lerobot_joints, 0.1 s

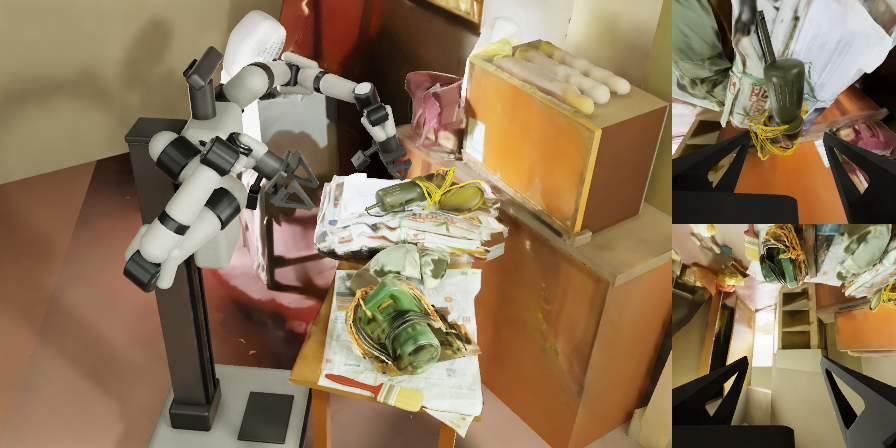R joints 31 71 112 -142 25 -69 -92, 279 -242 460, 79 1 -61, -3 100 -1, 89. L joints -38 68 -30 -125 -41 -28 -91, 450 253 254, 26 31 -91, -45 88 18, 89. Camera 479 -1534 1276, -9 82 -56, 99 11 0
{"right_j1.pos": 30.9, "right_j2.pos": 70.5, "right_j3.pos": 112.4, "right_j4.pos": -142.2, "right_j5.pos": 25.4, "right_j6.pos": -68.5, "right_j7.pos": -91.8, "right_grip.pos": 99, "left_j1.pos": -37.9, "left_j2.pos": 68.2, "left_j3.pos": -30.4, "left_j4.pos": -125.4, "left_j5.pos": -40.6, "left_j6.pos": -28.3, "left_j7.pos": -91.5, "left_grip.pos": 99}

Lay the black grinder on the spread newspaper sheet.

{"right_j1.pos": 28.7, "right_j2.pos": 72.0, "right_j3.pos": 107.5, "right_j4.pos": -141.8, "right_j5.pos": 21.5, "right_j6.pos": -67.6, "right_j7.pos": -88.7, "right_grip.pos": 99, "left_j1.pos": -37.9, "left_j2.pos": 68.2, "left_j3.pos": -30.5, "left_j4.pos": -125.4, "left_j5.pos": -40.6, "left_j6.pos": -28.3, "left_j7.pos": -91.4, "left_grip.pos": 99}
